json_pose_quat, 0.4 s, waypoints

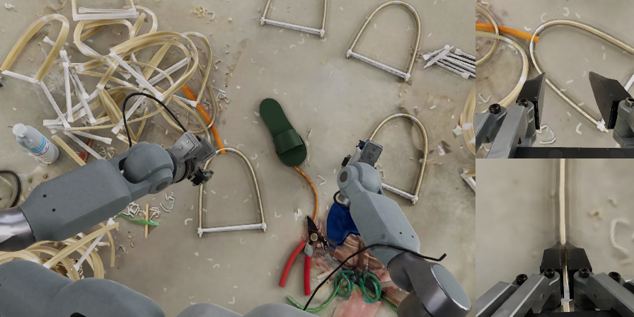R 606 -99 12, 47 -6 -88, -12 -99 0, 4. L 388 277 205, 36 -21 -91, -50 -87 1, 41. Camera 92 79 1454, 26 10 -96, 36 -93 0
{"right": {"position": [0.606, -0.099, 0.012], "rotation": [0.015, 0.968, -0.056, 0.243], "gripper": 0.004}, "left": {"position": [0.388, 0.277, 0.205], "rotation": [0.058, 0.944, -0.250, 0.207], "gripper": 0.041}}

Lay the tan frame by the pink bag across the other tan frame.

{"right": {"position": [0.605, -0.097, 0.046], "rotation": [0.014, 0.968, -0.056, 0.243], "gripper": 0.000}, "left": {"gripper": 0.040}}
